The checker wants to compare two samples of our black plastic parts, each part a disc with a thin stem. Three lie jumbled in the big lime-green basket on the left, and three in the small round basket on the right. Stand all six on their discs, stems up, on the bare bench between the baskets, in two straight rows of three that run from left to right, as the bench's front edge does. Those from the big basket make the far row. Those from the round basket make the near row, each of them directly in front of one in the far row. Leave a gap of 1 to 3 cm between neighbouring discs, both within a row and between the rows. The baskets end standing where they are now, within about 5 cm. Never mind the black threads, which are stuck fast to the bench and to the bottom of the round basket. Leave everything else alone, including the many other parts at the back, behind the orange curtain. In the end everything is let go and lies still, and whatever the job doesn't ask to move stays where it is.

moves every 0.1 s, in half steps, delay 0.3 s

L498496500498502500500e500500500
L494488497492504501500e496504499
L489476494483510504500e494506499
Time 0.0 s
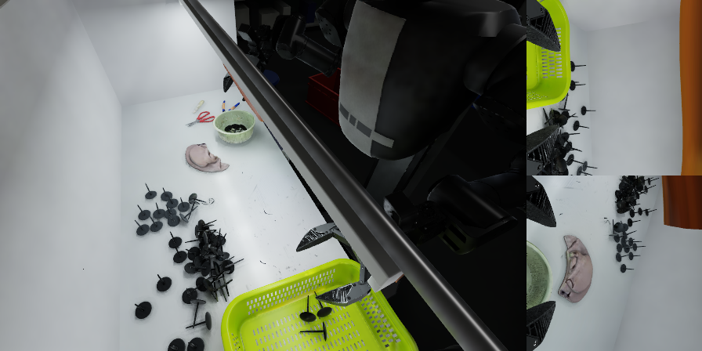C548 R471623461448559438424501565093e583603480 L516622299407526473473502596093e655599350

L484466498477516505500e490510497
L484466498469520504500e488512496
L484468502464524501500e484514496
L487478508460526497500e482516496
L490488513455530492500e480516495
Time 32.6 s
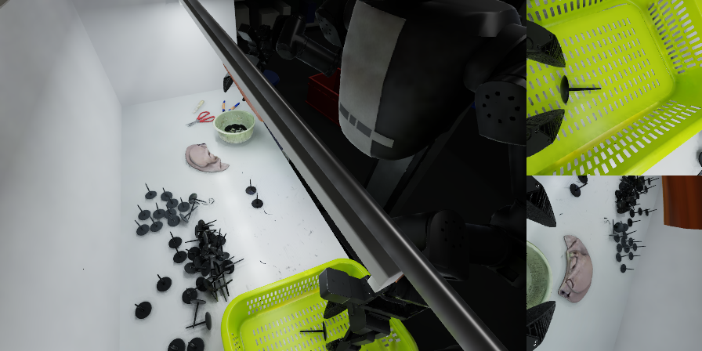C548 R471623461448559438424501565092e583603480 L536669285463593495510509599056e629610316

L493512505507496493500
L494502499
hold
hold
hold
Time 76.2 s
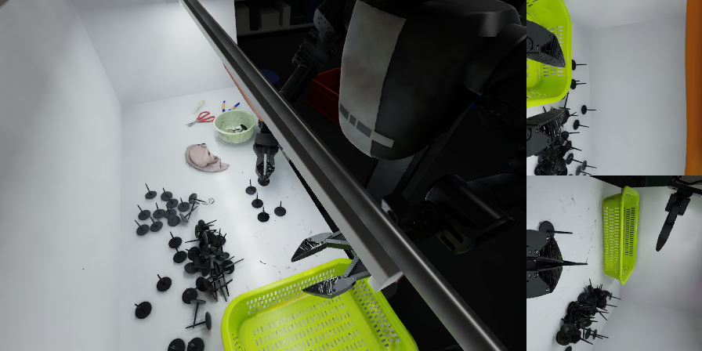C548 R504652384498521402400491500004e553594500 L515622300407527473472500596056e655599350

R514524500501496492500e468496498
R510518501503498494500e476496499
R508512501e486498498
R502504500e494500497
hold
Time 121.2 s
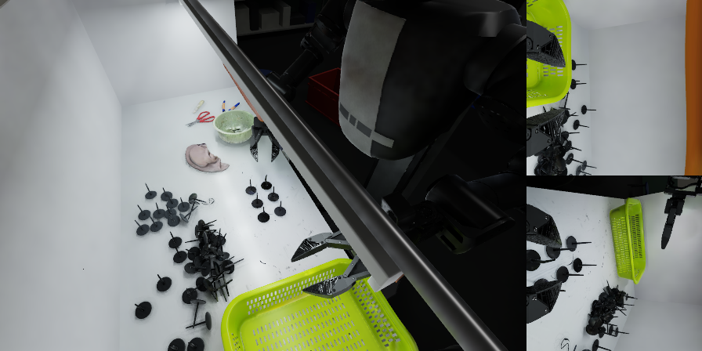C548 R502649406499531405400500501044e563585507 L515622300407527473472500596056e655599350

done
